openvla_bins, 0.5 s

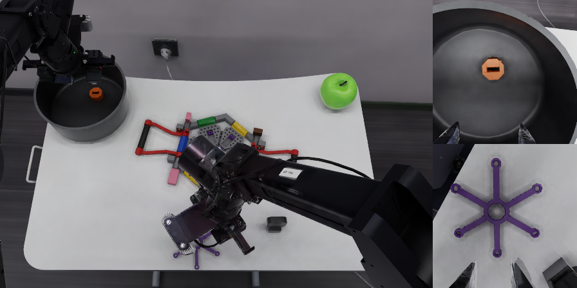R -8 152 786, -19 52 83, -54 -76 35, 27. L -276 -133 862, 4 24 97, 100 -2 -3, 42. Camera 841, 2 -42 -91

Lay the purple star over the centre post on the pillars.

128 128 128 128 128 128 74 126 132 150 128 126 127 123
